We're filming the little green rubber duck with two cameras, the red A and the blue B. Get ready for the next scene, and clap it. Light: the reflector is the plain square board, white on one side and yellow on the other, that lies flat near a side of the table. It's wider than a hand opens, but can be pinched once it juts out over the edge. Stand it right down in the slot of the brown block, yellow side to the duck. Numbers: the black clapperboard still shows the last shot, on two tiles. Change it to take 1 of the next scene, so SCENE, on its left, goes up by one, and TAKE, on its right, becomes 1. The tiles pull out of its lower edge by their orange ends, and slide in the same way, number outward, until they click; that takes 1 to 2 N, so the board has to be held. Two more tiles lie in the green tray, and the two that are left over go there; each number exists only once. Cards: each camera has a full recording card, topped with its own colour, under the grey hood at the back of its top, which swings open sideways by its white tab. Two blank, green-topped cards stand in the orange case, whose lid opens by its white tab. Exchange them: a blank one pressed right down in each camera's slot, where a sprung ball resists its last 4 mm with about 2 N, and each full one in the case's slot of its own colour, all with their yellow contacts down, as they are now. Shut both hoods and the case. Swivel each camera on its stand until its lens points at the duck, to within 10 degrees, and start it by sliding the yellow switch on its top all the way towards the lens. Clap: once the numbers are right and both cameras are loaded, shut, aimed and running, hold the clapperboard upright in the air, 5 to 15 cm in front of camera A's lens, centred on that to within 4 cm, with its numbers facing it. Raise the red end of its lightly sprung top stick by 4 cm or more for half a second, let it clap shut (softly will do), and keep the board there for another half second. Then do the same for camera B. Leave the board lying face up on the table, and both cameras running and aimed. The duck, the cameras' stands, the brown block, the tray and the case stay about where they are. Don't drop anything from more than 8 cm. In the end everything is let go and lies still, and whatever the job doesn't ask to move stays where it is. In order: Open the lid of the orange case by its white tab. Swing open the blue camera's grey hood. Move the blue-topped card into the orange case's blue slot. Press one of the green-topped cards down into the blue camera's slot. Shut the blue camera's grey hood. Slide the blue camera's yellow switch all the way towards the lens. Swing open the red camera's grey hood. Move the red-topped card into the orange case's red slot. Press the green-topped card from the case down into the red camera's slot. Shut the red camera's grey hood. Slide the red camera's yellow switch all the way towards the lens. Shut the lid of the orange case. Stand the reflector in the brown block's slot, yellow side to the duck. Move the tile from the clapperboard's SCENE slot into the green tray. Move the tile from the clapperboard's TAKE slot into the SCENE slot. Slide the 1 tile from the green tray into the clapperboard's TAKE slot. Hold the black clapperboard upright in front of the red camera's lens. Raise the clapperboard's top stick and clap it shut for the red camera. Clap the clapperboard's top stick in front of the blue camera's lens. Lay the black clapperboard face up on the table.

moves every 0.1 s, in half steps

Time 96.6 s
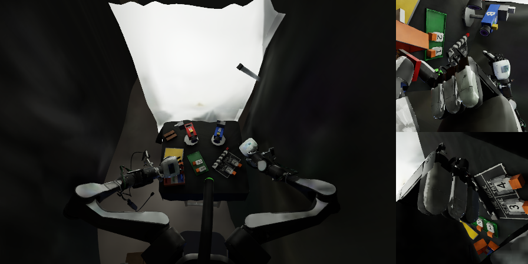C557 R574773385499600500539500408097 L461763360502600508597497523006

L477538476491512505498
L485530483494508501498
L485528483496508500498
L484530481494506501498
L486524485496506500498
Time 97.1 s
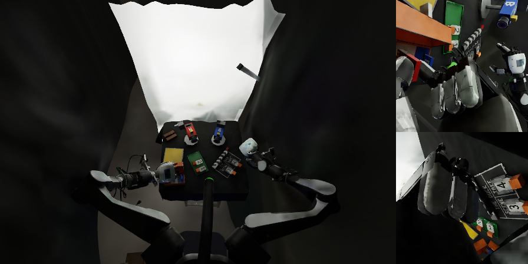C557 R574773385499600500539500408097 L456770356500600503599499516006

L489518488497504499498
L491516491496504500498
L493516490
L494514492497504499498
L493514490
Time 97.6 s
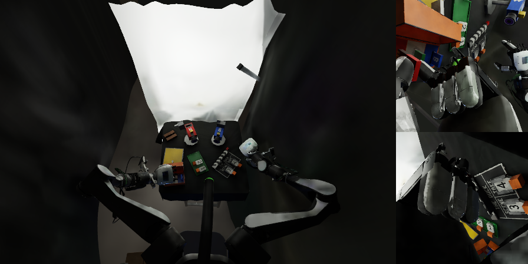C557 R574773385499600500539500408097 L454774354500600501599499513006

L494512492
L495508496
L499504498
hold
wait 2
L499508498
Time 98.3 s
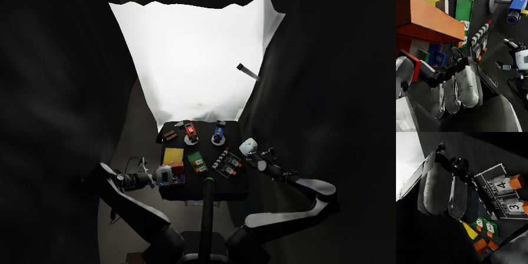C557 R574773385499600500539500408097 L453775353501600501599499513006

L499514498
L498514496
L499514498
L499514498
L499510498
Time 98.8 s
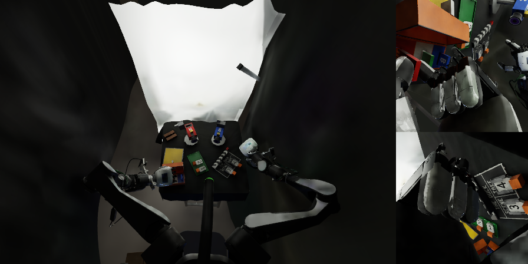C557 R574773385499600500539500408097 L453778353501600501599499513006

L501512497
L500514500
L499514498
L499514498
L500514500
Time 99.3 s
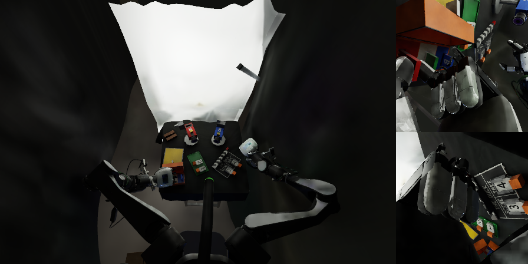C557 R574773385499600500539500408097 L453780353501600501599499513006

L500512500
L499514498
L499516498
L499514498
L499514498
